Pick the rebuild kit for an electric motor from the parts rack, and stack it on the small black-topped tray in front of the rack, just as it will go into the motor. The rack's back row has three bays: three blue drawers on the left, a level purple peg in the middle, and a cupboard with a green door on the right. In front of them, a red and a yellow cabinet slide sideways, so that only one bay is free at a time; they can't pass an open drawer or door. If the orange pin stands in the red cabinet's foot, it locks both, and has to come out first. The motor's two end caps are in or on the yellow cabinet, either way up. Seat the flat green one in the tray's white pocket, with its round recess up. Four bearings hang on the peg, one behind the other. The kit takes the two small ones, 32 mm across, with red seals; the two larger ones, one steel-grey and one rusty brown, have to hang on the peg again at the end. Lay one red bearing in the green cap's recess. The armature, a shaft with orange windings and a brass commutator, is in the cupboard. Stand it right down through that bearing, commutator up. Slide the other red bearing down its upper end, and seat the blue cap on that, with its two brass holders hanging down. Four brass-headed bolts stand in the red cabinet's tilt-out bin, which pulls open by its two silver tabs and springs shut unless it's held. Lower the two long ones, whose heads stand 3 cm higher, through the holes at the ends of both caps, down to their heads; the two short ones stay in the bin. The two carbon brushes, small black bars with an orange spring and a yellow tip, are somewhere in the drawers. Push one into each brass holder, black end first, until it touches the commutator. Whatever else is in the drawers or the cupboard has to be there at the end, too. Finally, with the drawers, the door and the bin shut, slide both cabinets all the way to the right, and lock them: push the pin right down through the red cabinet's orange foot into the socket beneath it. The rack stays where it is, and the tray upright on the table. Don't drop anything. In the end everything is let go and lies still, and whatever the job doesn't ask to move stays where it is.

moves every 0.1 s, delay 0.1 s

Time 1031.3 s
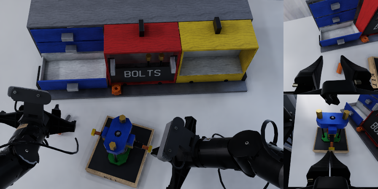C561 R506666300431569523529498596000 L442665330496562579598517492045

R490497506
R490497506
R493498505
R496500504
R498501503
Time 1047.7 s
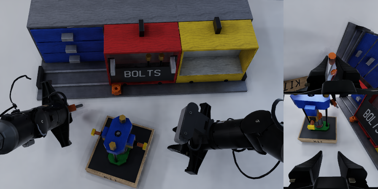C561 R518672310437575521528496596040 L450681336510582557478446581018

L507487519512519514500
L507487518512519514500
L508486518512519514500
L508486519512520514500
L509486519512520514500
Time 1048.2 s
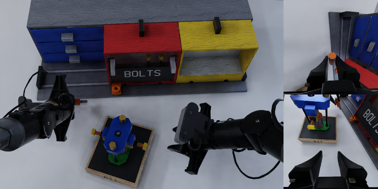C561 R518672310437575521528496596040 L453679341511577563511436576018

L509486518513519514500
L509486518513519514500
L510485518513519514500
L510485517513520513500
L510485516513520513500
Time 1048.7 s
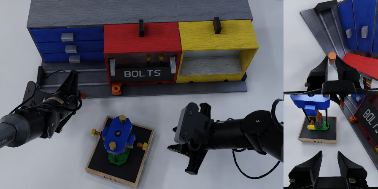C561 R518672310437575521528496596040 L456678346515571569542433561018

L511485515513520513500
L510485515513519513500
L509484513514519513500
L509484512514519512500
L509484509514519512500
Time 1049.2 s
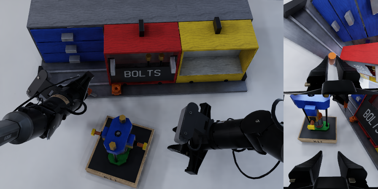C561 R518672310437575521528496596040 L461676350523565572568436536018

L509484506513519512500
L508484503513519512500
L508484500513519512500
L508484498513519512500
L508484497513520512500
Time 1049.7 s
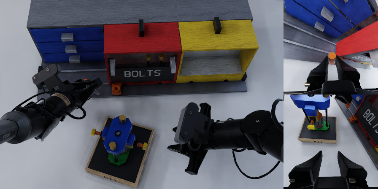C561 R518672310437575521528496596040 L465674350532560573584446507018

L509483496514520512500
L510482495514520512500
L511482496514519511500
L510480496515519511500
L511481497515519511500
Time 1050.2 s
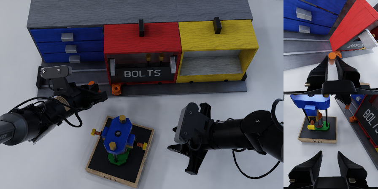C561 R518672310437575521528496596040 L469673347543557570589462476018

L512482498515519511500
L515482500515519510500
L516482503516519510500
L519481508517519509500
L521483512517519509500
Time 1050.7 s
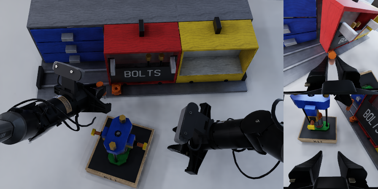C561 R518672310437575521528496596040 L475670347553553566583482448018

L520484514515517507500
L518484513513515506500
L515485511511512504500
L513486509510509503500
L509488506507506501500
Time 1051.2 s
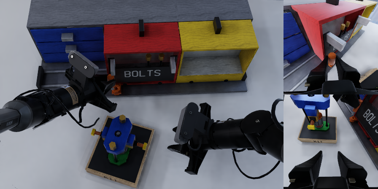C561 R518672310437575521528496596040 L481669351561549562573497431018

L505491504505503500500
L503494503504502499500
L502497503503501499500
L502498503503500498500
L501496504503500498500
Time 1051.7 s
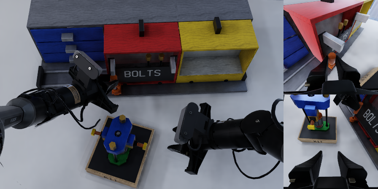C561 R518672310437575521528496596040 L482671351562549561570500429018

L501493503503500498500
L501491502502500498500
L501491502502499498500
L501491502502499497500
L501491502502499498500
